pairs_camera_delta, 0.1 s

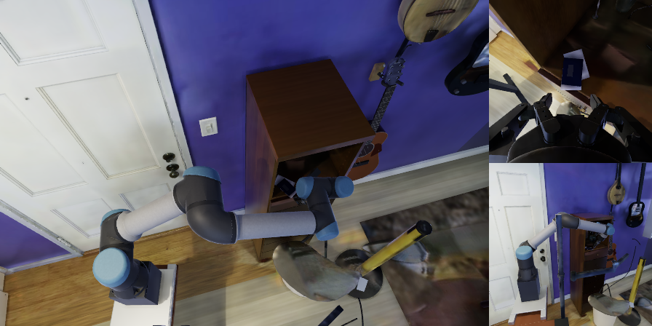R 249 130 1384, -36 16 92, 68 -62 38, 71. Camera 1325, 0 -51 -86

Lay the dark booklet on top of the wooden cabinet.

position x=+0 y=+1 z=+2 rotation rx=-0.1 ry=-0.3 rz=-0.1 grip=+1
